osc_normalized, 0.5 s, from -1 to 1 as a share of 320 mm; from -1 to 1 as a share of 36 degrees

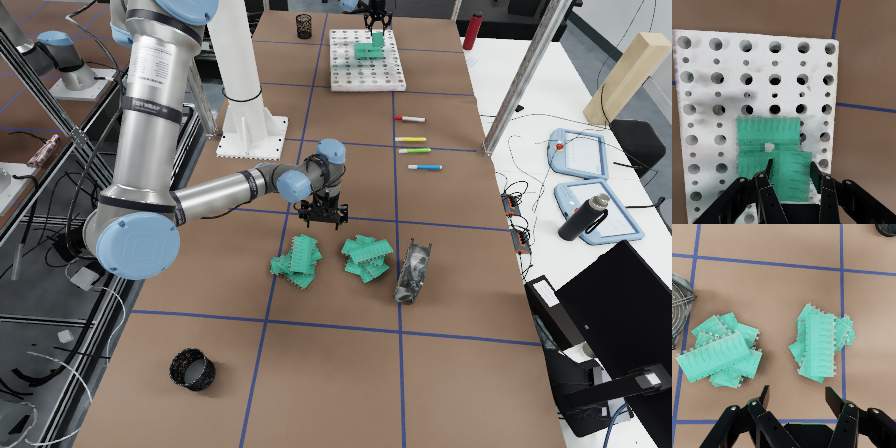R 343 -516 94, -8 -8 -99, -100 -2 8, 87. L 514 678 129, 8 -9 -99, 99 8 7, 60. Camera 419 -1140 1004, -3 57 -82, 100 7 1

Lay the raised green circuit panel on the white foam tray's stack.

[-0.101, -0.143, -0.004, -0.016, 0.027, 0.000, -1.00, 0.000, 0.000, 0.000, 0.000, 0.000, 0.000, 0.40]
